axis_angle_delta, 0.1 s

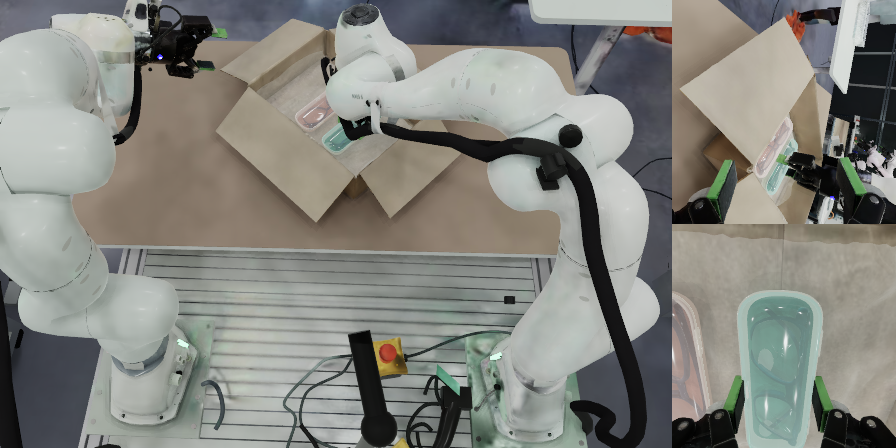R 514 -8 29, -1 0 -100, -68 -73 0, 61. L 607 292 170, 39 -78 -49, 22 -44 87, 87. Camera -266 0 1111, 44 2 -90, 4 -100 0

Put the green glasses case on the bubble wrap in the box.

right position: 0.0 0.0 0.0; rotation: -0.11 -0.99 0.07 0.1; gripper: 4.5
left rotation: 0.99 0.09 0.14 0.1
